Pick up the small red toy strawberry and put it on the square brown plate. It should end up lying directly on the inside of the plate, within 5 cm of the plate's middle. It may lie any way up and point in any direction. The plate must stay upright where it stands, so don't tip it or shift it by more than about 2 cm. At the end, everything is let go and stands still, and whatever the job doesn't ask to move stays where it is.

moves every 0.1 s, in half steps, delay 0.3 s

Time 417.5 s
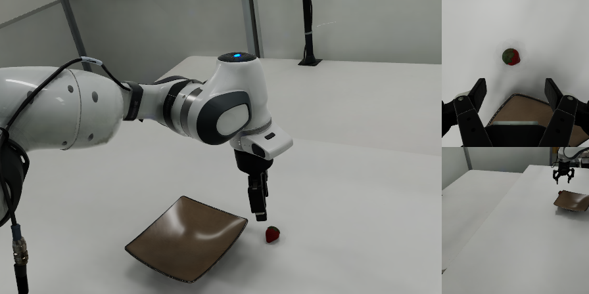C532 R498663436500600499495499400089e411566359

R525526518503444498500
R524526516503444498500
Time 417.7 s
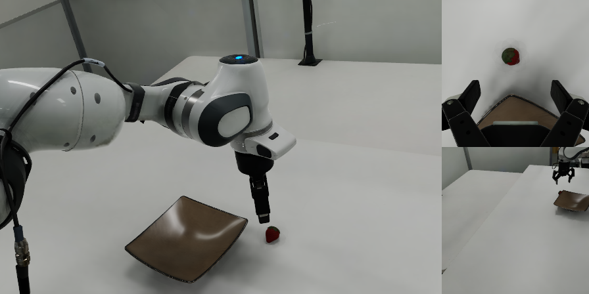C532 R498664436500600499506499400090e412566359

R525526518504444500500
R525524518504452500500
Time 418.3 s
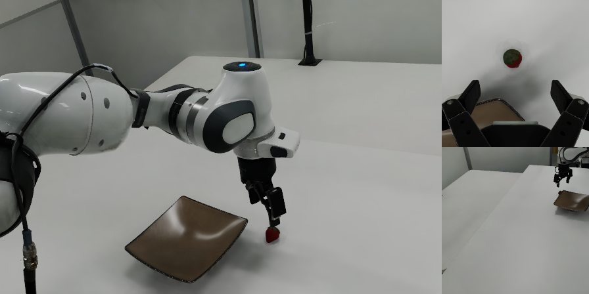C532 R499668435499600498546499411090e414567359

R522512517506494499500
R522510517506496499500
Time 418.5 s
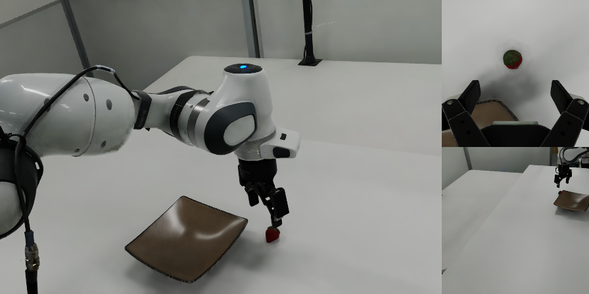C532 R499669436500600498549498413090e414568359

R521510515506496499500
R520510518506498499500
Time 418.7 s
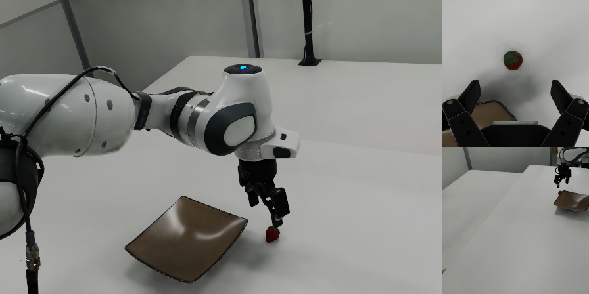C532 R499669436500600498550498413090e414568359

R518508515
R514506512
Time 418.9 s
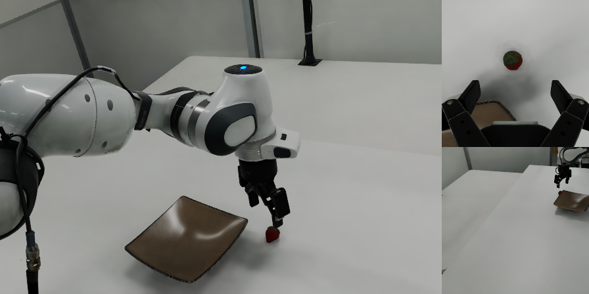C532 R500669436500600499551499414090e415568359

R511502510
R504498507
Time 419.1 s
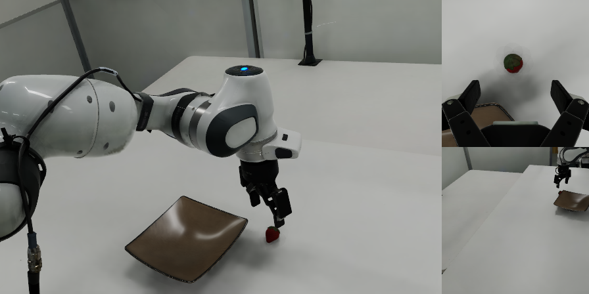C532 R501670437500600500551500414090e415568359

R500498504
R497498502
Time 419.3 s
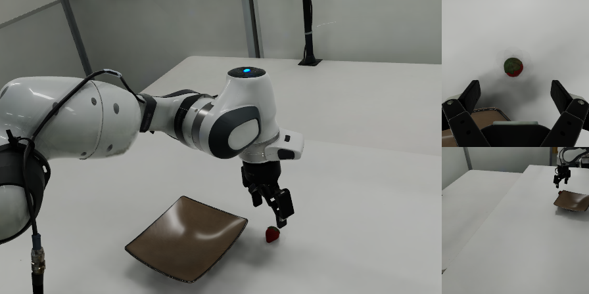C532 R502670437500600500551500414090e416569360

R496498498
R496498498
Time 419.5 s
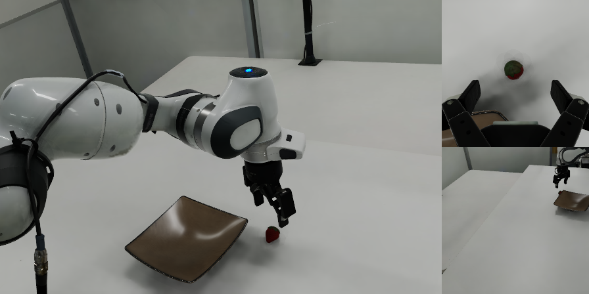C532 R502670438501600501551500414090e417569360

R496498498
R496498498
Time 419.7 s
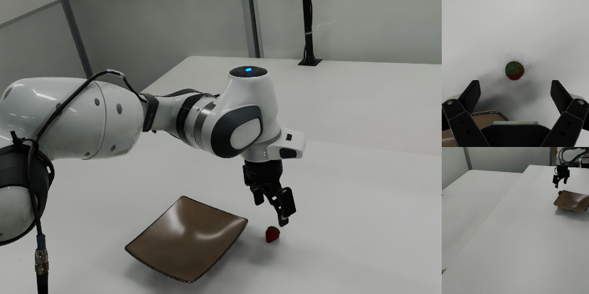C532 R502670438501600501551500414090e417569360

R496498498
R496498498
R496498498
R496498498
R495508499
R493518500
R493536500
R493550500
R493552500
R497550502500500500500
R498544504
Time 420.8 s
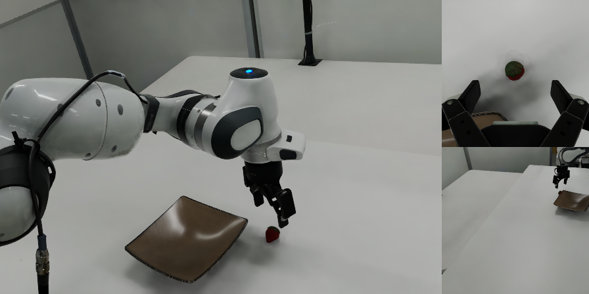C532 R502672438500600500551500414090e417570360

R500536504
R500530504
